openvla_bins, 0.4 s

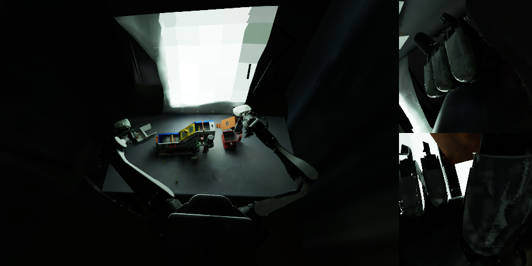R 210 -50 1201, -43 46 78, -1 86 -51, 69, tips 27 118 76, 29 24 82, 27 73 8, 43 70 -3, 56 69 -17. L -424 1 1326, 43 16 89, -61 -67 42, 34, tips 26 -99 81, 27 -38 83, 22 -72 16, 38 -71 6, 54 -70 -5. Camera 1221, 2 -54 -84

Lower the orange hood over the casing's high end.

109 125 135 125 123 120 65 128 128 128 128 128 128 128 128 128 128 128 128 128 128 128 128 128 128 128 128 128 107 128 128 128 128 128 128 128 128 128 128 128 128 128 128 128
